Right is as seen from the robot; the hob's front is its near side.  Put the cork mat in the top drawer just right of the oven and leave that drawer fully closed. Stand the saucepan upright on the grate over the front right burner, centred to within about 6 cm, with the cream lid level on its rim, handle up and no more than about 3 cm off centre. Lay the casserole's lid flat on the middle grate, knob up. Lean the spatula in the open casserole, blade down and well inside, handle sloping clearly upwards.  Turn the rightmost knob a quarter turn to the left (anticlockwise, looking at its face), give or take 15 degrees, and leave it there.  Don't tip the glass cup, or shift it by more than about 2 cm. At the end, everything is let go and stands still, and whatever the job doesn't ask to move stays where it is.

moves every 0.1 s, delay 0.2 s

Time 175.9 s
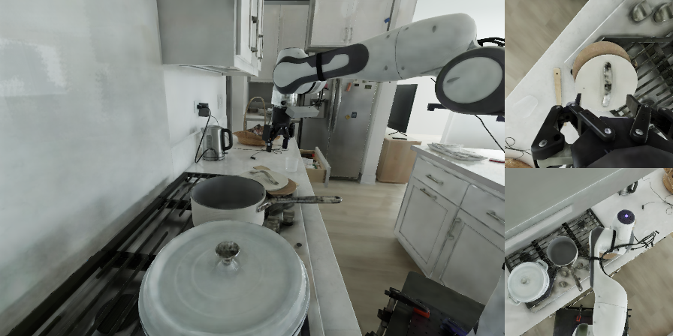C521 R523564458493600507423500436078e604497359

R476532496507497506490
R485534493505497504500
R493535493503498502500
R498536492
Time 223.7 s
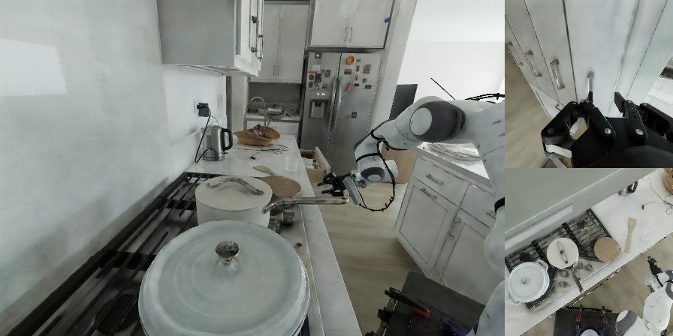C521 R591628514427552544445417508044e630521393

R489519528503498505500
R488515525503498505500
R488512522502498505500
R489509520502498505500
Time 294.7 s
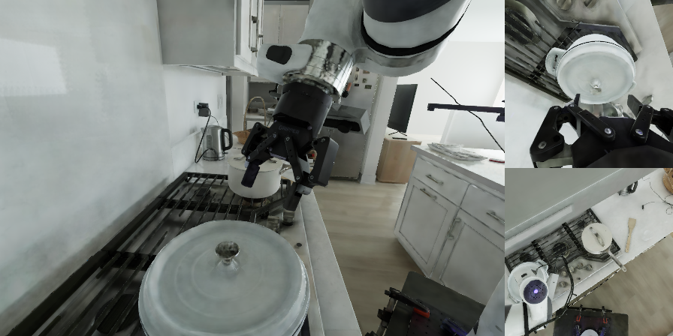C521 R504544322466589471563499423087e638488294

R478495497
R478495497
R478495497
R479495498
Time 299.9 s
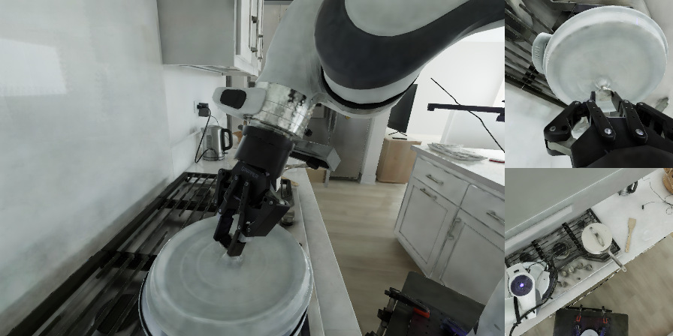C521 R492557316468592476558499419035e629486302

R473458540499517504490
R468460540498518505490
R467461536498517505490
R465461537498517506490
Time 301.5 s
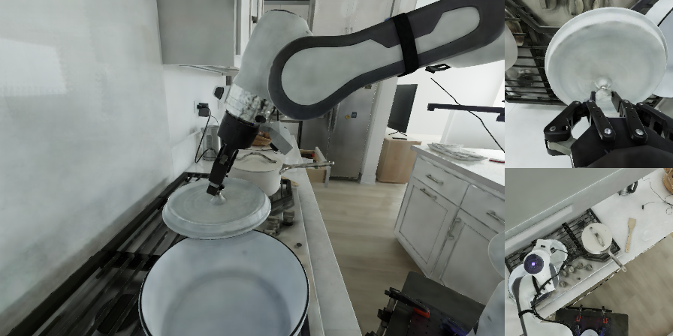C521 R479558363464593508487504401035e617485325

R463469555497520508490
R465470554498519507490
R469483547498516506490
R473495541499513505490
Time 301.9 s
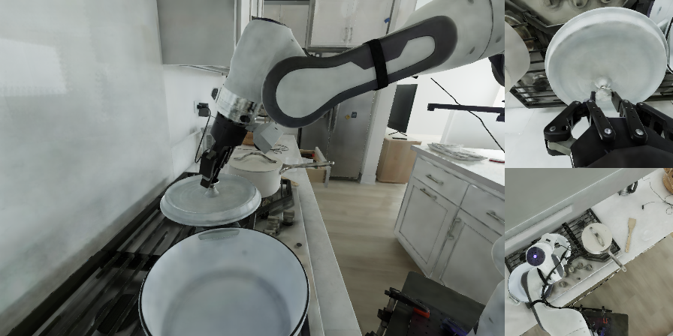C521 R474559374464592514470503405035e613487338

R478500534500510504490
R482509528500507504490
R484515523501505504490
R486514520501504504490
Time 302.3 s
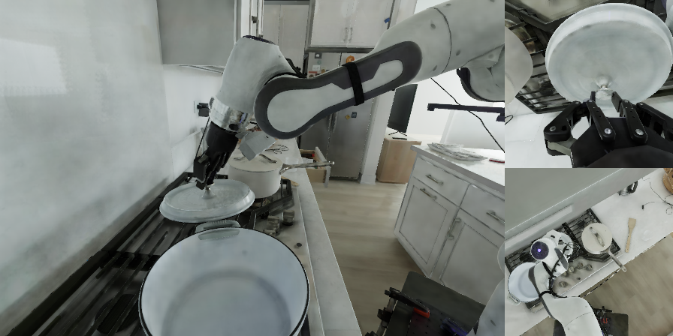C521 R470565381465592516460501408035e609490347

R488518518502503504490
R490517516502503503490
R489505516502503504490
R488498518503504504490
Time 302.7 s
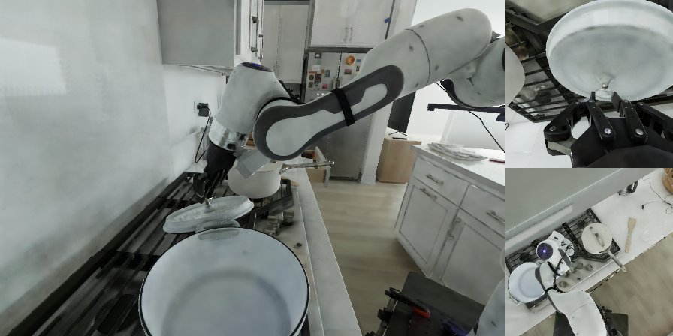C521 R469577382465592515459499409034e607493352

R489495522503504504469
R495504522503504501478
R498510521502504500487
R500500500500500500495
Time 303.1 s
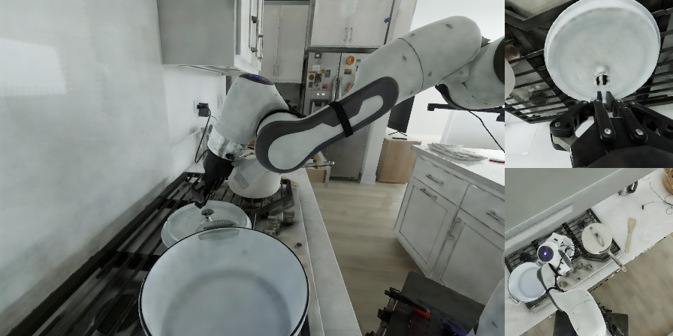C521 R466580381461591516459498409009e606494353

R500500500
R500498502
R502498509
R503498513
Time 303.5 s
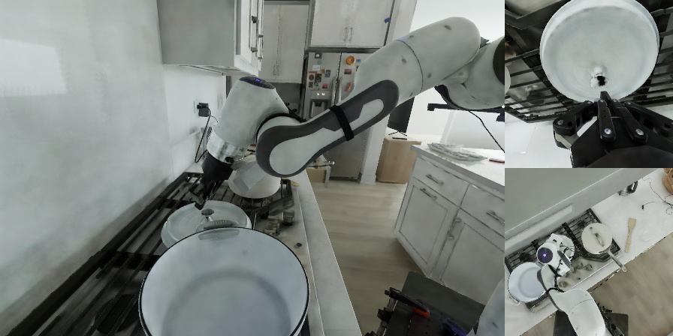C521 R466581379460590516461498408000e606494353

R503498514
R503498514
R503498514501502499540
R503498512501502499540
R501497508501501499540
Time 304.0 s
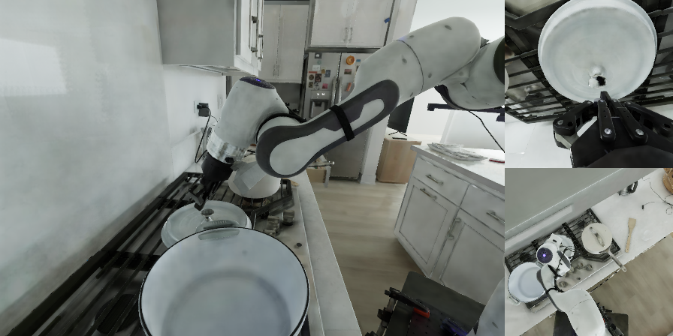C521 R466581380460590516460498408001e606494353

R500497505501501499540
R500497504501501499540
R500497504501501499540
R500498504500501499531
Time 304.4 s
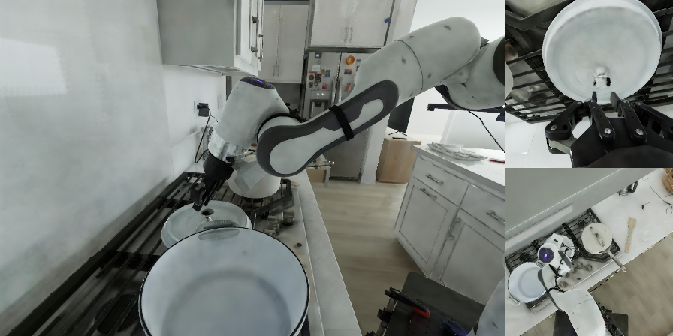C521 R466581381460590516460498409034e606494353

R500498504500501499522
R500498504500500499514
R500498504501500499505
R500498504
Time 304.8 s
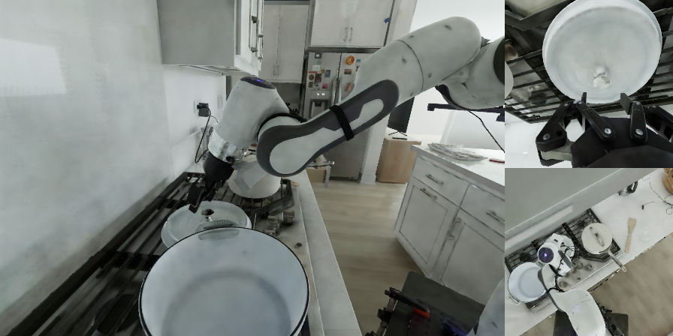C521 R466581381460590516459498409067e606494353

R500498504
R500498504
R500498504
R500498504
R500498503
hold
R507503503500502498500
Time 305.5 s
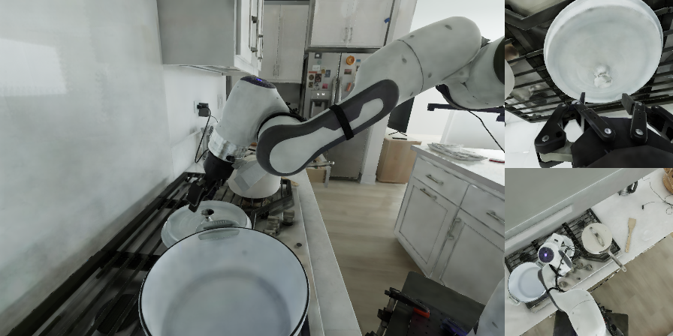C521 R466580382460590517459499409070e606493353

R514507504501504498500
R515512504501505498500
R516517502501505498500
R513521499500505499500
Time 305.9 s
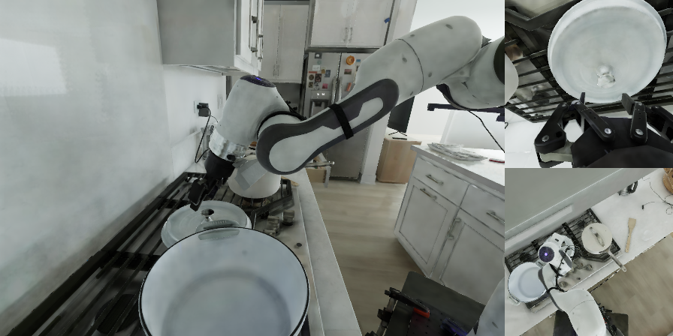C521 R468580383461590518458500409070e606493353

R510523498500504500500
R506518497
R503512497
R500507496500502503460
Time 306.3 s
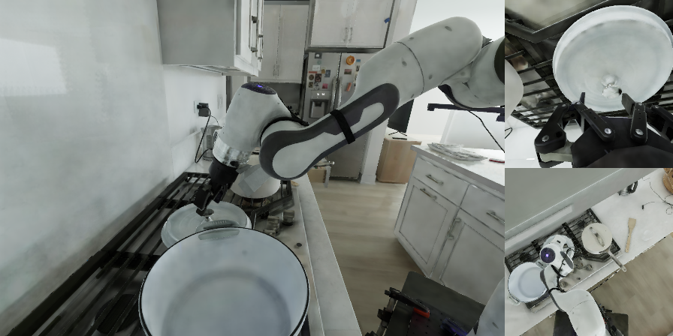C521 R471584384464592519456501410070e606493352

R499505496500501503460
R499505496500501503460
R501505499500502502460
R503506502500502502460
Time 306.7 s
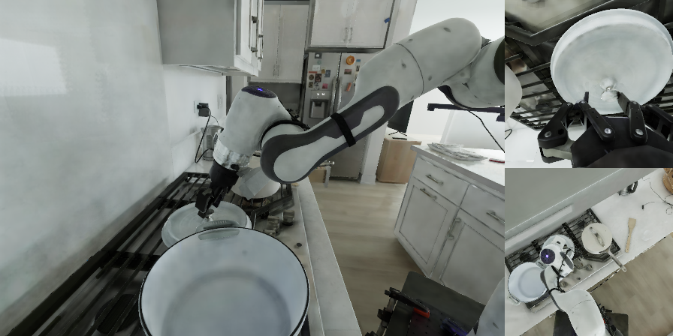C521 R471586383464592519456501410052e606493352

R504506504500502502461
R504507504500502502465
R504507504500502502465
R504507504500502502465
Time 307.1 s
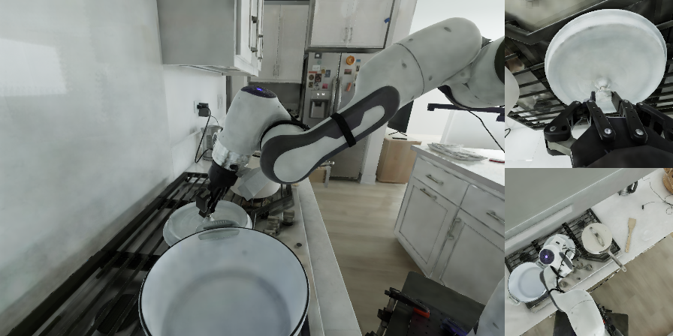C521 R470586382464591519457501410034e606493352

R504507504
R504507504
R504507504
R504507503
R504496502
R504486501
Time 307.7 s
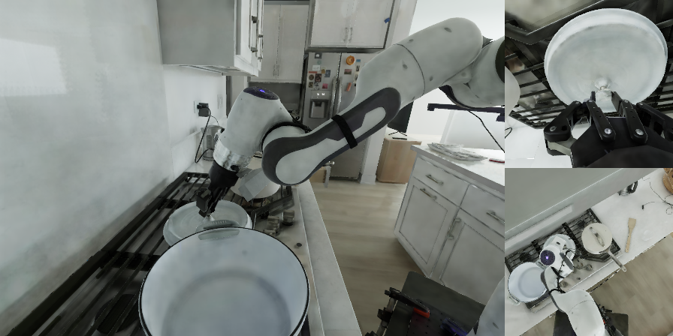C521 R470586383462591519456501410034e606493352

R503476504
R500466505
R495464508
R489462510
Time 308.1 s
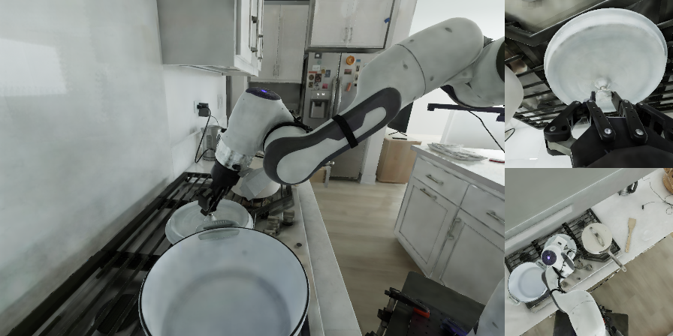C521 R472586385463591519454500411034e607493352

R483466509
R479470508501498502490
R477476504501497502490
R477481502501497503490
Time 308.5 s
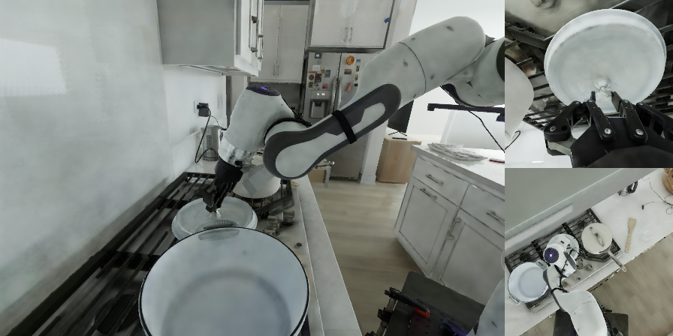C521 R474585389465592520452501412034e607493352

R478485501501497503490
R479488499501497502490
R480491498501497502490
R480491498500497502490
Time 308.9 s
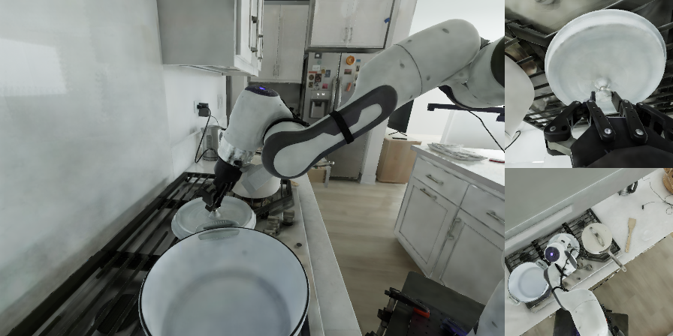C521 R473586390465592520452501412034e607493353

R481494497500497502490
R481497497500498502490
R482500497500498502490
R482502497499498502490
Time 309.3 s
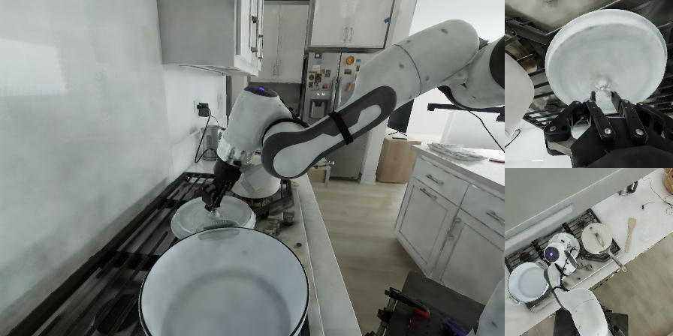C521 R473586390465591521453502412034e607493353

R482502496499498502535
R483502496498498502535
R483502496498498502535
R483500495498498502527
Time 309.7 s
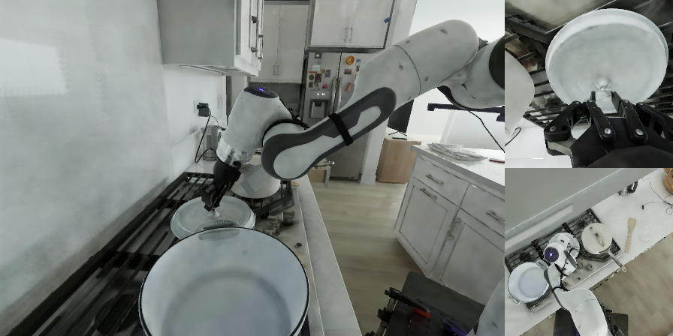C521 R473586391465591522453503412034e606493353

R483497493498498502519
R483495492498498502510
R484494492498498502500
R484494492
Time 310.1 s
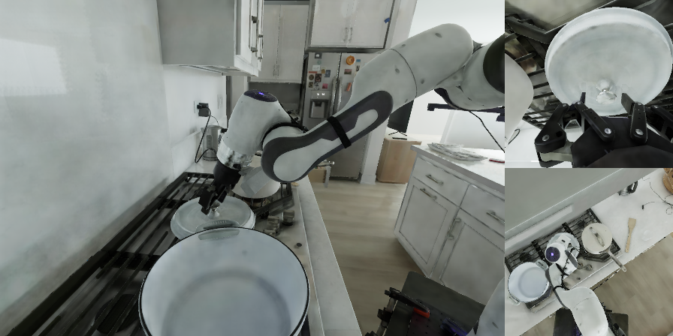C521 R472588391465591521454503411068e606494354

R484494492
R484494492
R484494492
R486495493
R490498495
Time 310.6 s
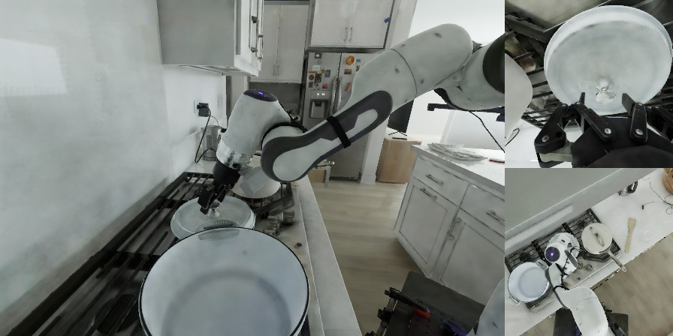C521 R471587391464591521454502411070e606494355

R495500497
hold
hold
hold
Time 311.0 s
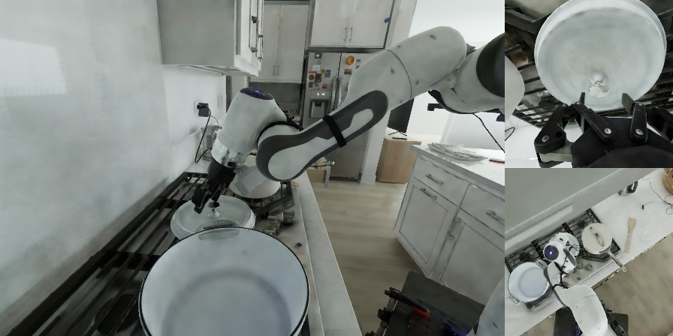C521 R468586390462591519455500411070e604495356

R502499500
R502499500
R502499500
R503500499
R503500499
R503500499
R503500499
R503500500
R503500500
R502500500
R502500500
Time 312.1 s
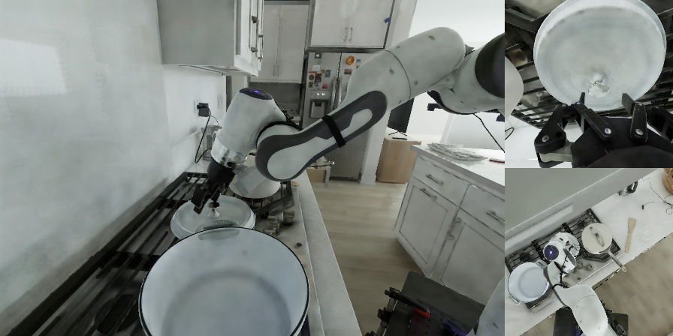C521 R468586389462591519455500411070e604496356

R505487500
R508474500
R523470501
R538471504
R550477505503501499500
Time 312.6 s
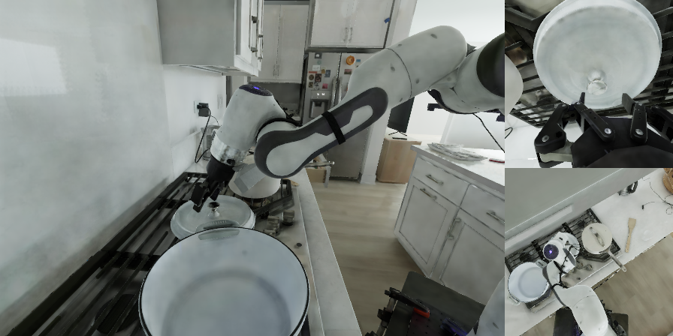C521 R467585389462591518456499410070e604496356

R560488505504502498500
R564496505504502498500
R566501506505502499500
R555502508506503499500
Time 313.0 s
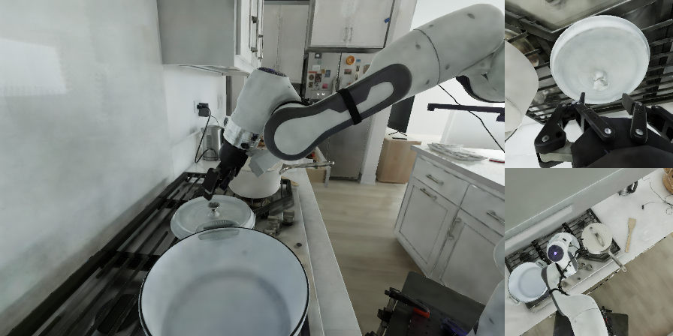C521 R477576389462591514457496410070e612490347

R555502510507503500500
R556501510507503500500
R560499512507503501500
R551497514508504501500
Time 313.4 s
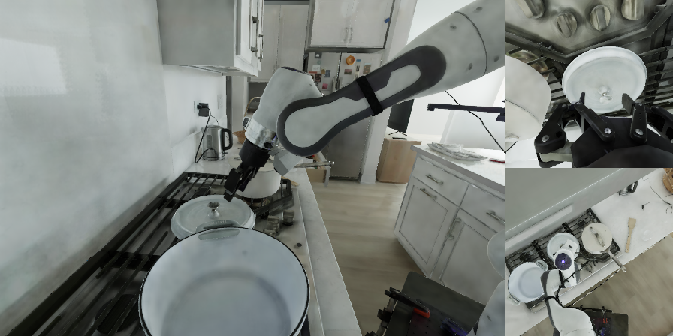C521 R490576388463592512457495410070e617485332

R552496513507506500500
R553497512506507500500
R557499511504509499500
R548499509503507499500
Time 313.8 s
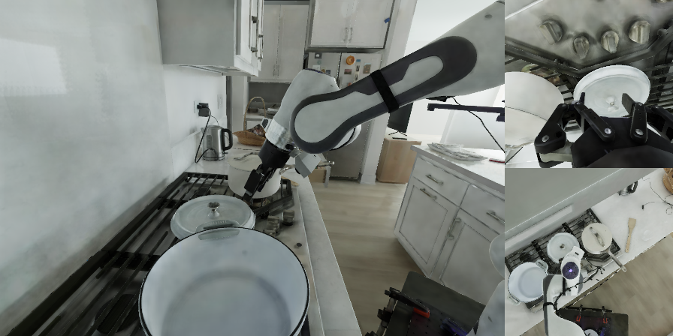C521 R501577390463592514456496410070e620484319

R544501509500513498500e515503469
R541502510498519497500
R536505511495524496500
R531507512494527495500
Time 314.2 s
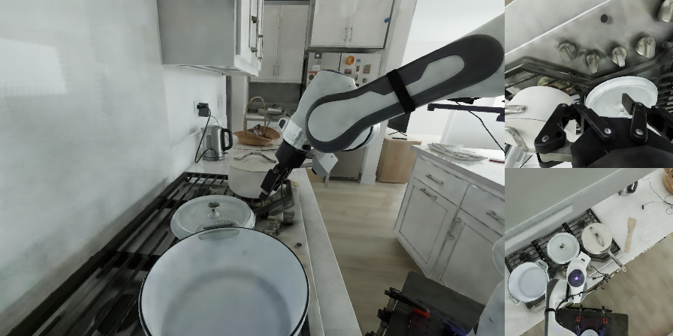C521 R513577393466592517449497414070e624484310

R527507514494529494500
R523508516494530493500
R519506516494530493500
R516505516493530493500
